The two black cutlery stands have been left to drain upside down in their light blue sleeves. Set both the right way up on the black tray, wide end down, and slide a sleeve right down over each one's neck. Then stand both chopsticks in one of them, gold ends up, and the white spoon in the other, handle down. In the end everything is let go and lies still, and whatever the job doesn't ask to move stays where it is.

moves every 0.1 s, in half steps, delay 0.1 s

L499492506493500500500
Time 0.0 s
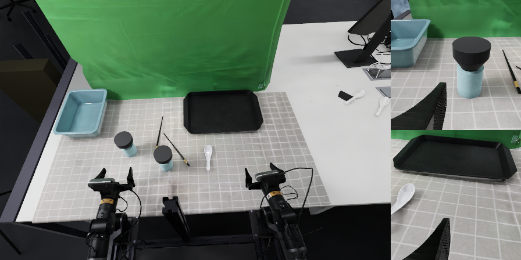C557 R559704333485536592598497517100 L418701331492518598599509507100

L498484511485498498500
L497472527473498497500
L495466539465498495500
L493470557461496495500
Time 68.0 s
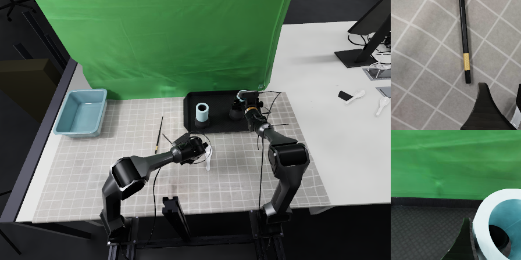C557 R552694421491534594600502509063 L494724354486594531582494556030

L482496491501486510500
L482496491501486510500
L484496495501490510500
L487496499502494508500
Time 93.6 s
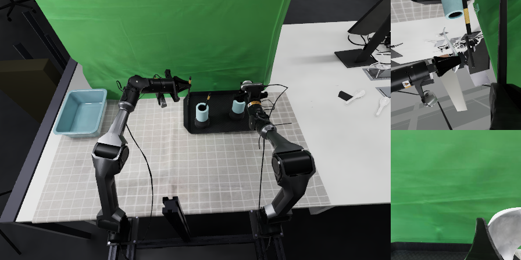C557 R553670420493509599600502506039 L491655409585541533476473593006

L510468487492504483494
L507470488492504486494
L507472488494504487494
L506474490494504487494
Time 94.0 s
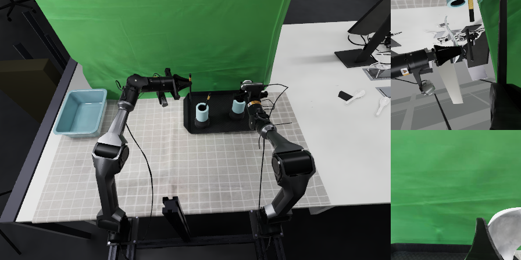C557 R553670421493509599600502506039 L492651409588536532475478594006

L506474490494504487494
L506474490493504489494
L506480490495506490494
L504486490497506493494
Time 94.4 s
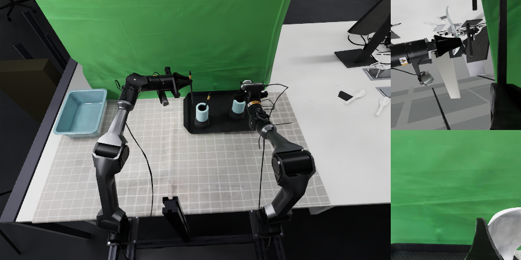C557 R553670421493509599600502506039 L493648409589533531474482595006

L504492490498504496494
L503492492
L503492492
L503492492
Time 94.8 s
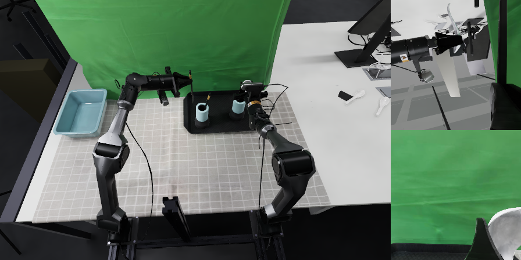C557 R553670421493509599600502506039 L493648408590532530474484595006

L503494492
L501494494
L500496496
L499496497
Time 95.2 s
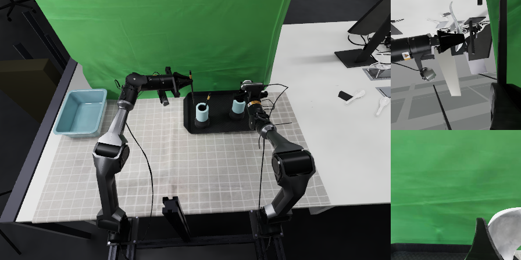C557 R553670421493509599600502506039 L493647408590531529475484595006

hold
hold
R498502518501500503490 L520502503
R497504536 L540506508
R496510547501500506490 L554514515
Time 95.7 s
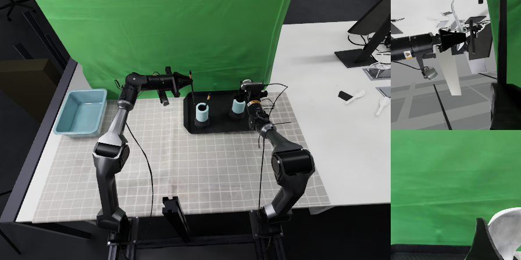C557 R552670422493508599600502506039 L494647408591531529475484596006

R497516550501500506490 L561526519498500503494
R499526535 L546538524497498505494
R502530520 L530542523495496504494
R503534507504500500490 L516548524495496504494
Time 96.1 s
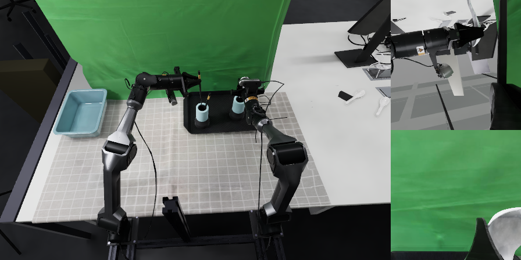C557 R551674429493509599600505506039 L502650409591532527477485596006

R503536499 L511548524495496504494
R500550496504500500490 L511558524495496504494
R500562493504498500490 L511568524495496504494
R497570493 L510580525494498506494
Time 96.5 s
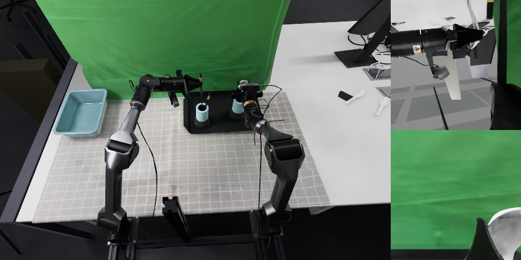C557 R552680430494506600600506506039 L503657412590534527476488596006

R497574493504498500490 L513586525492498505494
R497572493 L512590522492498505494
R497568493504500500490 L511592521492498505494
R497554493506498499490 L513588517492498505494
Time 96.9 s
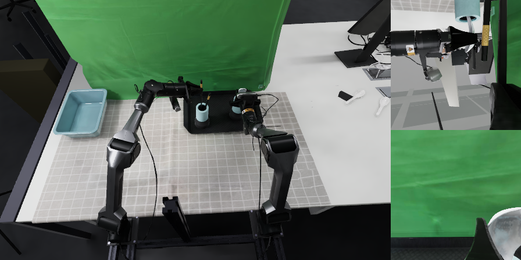C557 R552693430494505600600506506039 L504670415589537526475491597006

R499542494 L512586515491498504494
R499524494 L510572511493500503494
R496510495 L509560508
R496504495502500501523 L508538505
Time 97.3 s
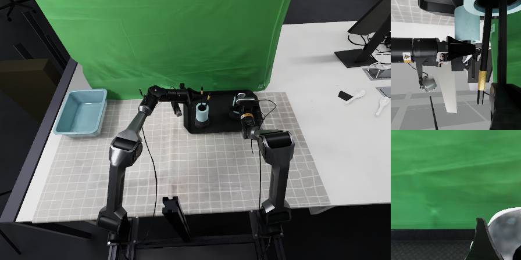C557 R552699429493503600600505506039 L504682417588540524476495597006

R496504495502500501523 L507522504
R500504496500500500519 L505514503
R499506494 L505512503
R500506496 L505512503
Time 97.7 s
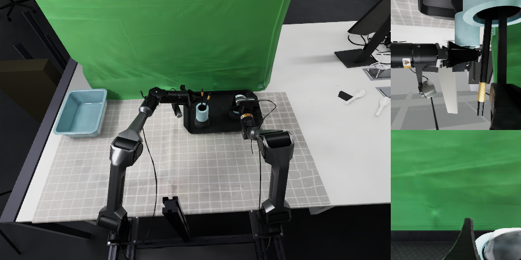C557 R552699429493502600600505507061 L505684417588540524476495597006

R502504497 L506510501
R501500498 L506508499
L503506499497500501518
L500502500497500501518
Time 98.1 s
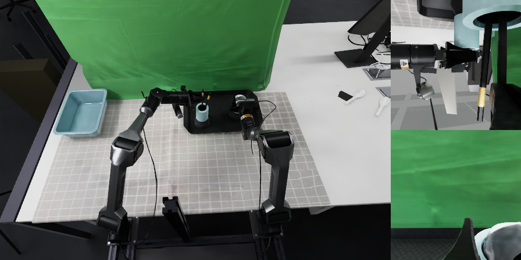C557 R552700429493502600600505507061 L505685418588540524476495597011

L500500500500500500513
hold
L500496500
hold
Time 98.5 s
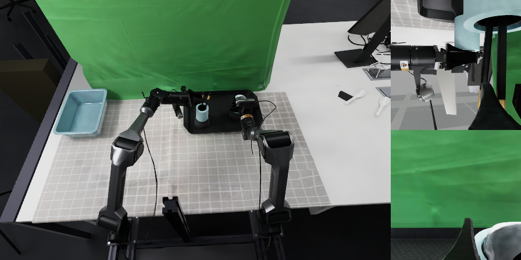C557 R552700429493502600600505507061 L505686418588541524475496597023

L500496500
R500498477
R502498454
R505488432 L478488493
R504476422 L455480489500498500500
R503474443 L458482488
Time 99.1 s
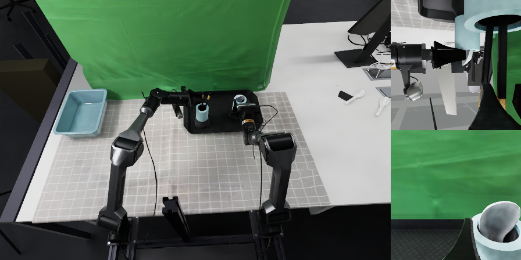C557 R553700420493504600600504507061 L505686417588541524475496597023

R503468450 L444466488
R505464451 L442458480
R503468457 L447460479
R503474469 L453458480
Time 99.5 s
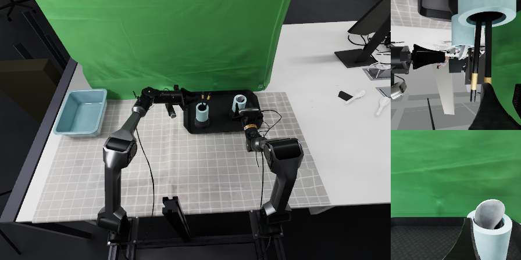C557 R553695411493503600600505507061 L496681416587541526474495596023

R502482478 L462462481
R502486482 L468468483
R501490487 L472474485
R502492489 L475480487
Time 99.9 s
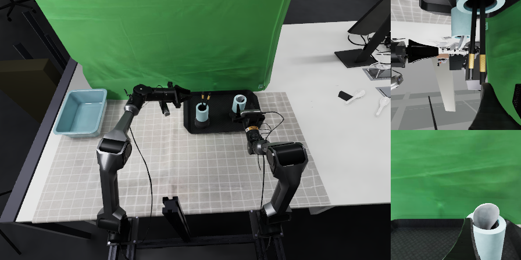C557 R553692407493501600600505507061 L491674414588540526474494596023

R501496494 L480488490
R500498496 L483490489
L483490489
L480488490
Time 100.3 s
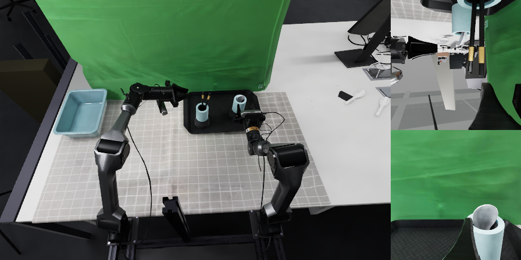C557 R553691406493501600600505507061 L489671413588539526474494596023

L479488489
L480488490
L484492492
L488498493
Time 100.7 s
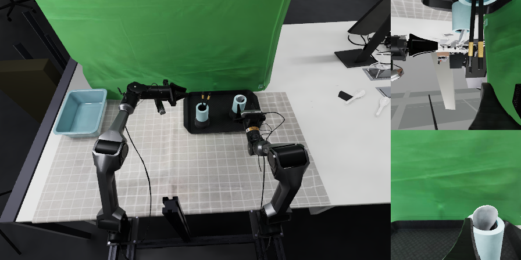C557 R553691406493501600600505507061 L487670412588539526474495596023

L492498495
L492498495
L492498495
L492498495
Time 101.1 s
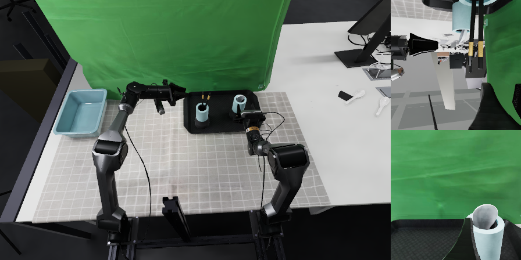C557 R553691406493502600600505507061 L486670412588540526474495596023

L493498496
L497500498
hold
hold
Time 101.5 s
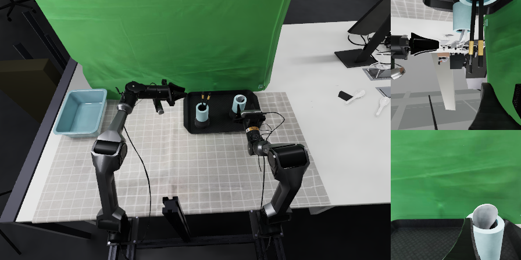C557 R553691406493502600600505507061 L486669412588540525474495597023

hold
hold
hold
hold
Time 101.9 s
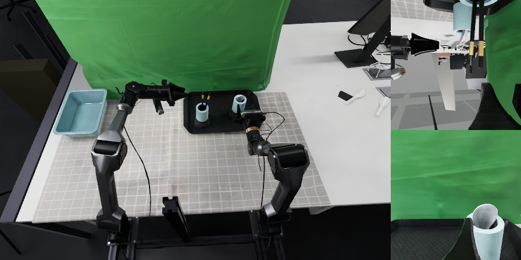C557 R553691406493502600600505507061 L486669412588540525474495597023

hold
hold
hold
hold
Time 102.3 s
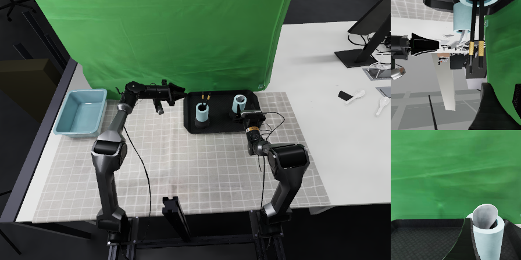C557 R553691406493502600600505507061 L486669412588540525474495597023

hold
hold
hold
hold
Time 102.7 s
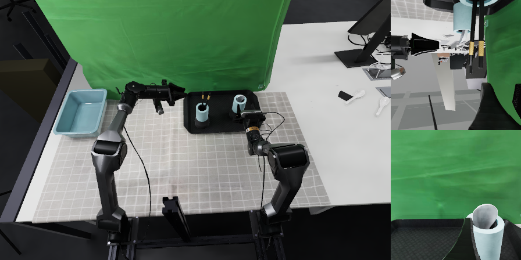C557 R553691406493502600600505507061 L486669412588540525474495597023

done
